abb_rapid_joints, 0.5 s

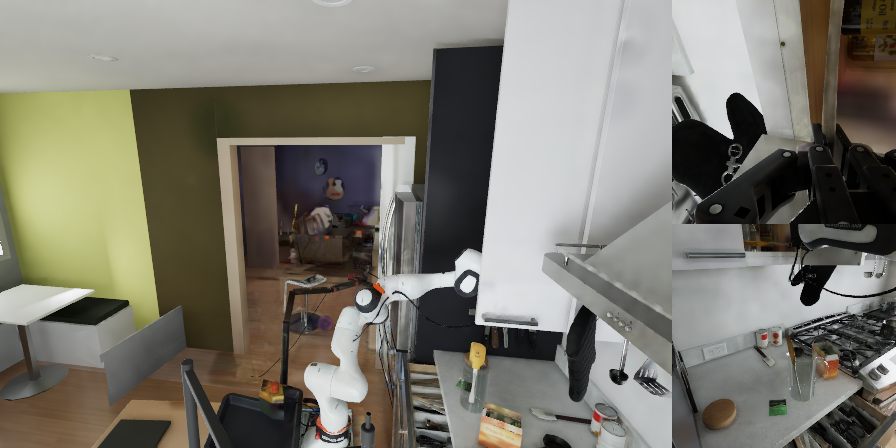R joints -110 -45 79 -81 40 143 99, 774 -14 578, 83 -39 -39, 34 -20 92, 10. Camera 20 -1106 1117, -2 97 -22, 100 2 0
MoveAbsJ [-110.3,-44.7,79.1,-81.1,39.6,143.5,98.8], vmax, fine, tool0;
g_MoveTo 10.0;

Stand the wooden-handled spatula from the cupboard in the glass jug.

MoveAbsJ [-96.3,-44.4,64.4,-84.3,35.8,123.4,100.9], vmax, fine, tool0;
g_MoveTo 0.2;
